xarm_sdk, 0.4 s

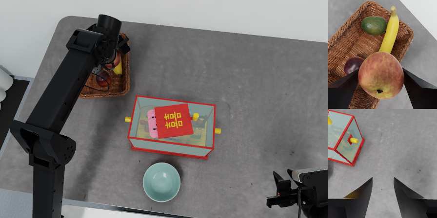R 227 -292 212, 62 16 -77, 25 -97 0, 35. L 571 242 151, 50 20 -84, 66 -72 22, 70. Camera 144 5 765, 38 4 -92, 11 -99 0
right.set_servo_cartesian([226.6, -292.3, 212.4, 179.6, -40.1, 14.7])
right.set_gripper_position(343)
left.set_servo_cartesian([571.1, 242.5, 150.8, 165.4, -29.5, 50.1])
left.set_gripper_position(674)

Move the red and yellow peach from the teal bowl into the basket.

right.set_servo_cartesian([226.7, -292.2, 212.5, 179.6, -40.1, 14.8])
right.set_gripper_position(344)
left.set_servo_cartesian([596.4, 286.2, 134.8, 166.4, -34.9, 49.2])
left.set_gripper_position(562)
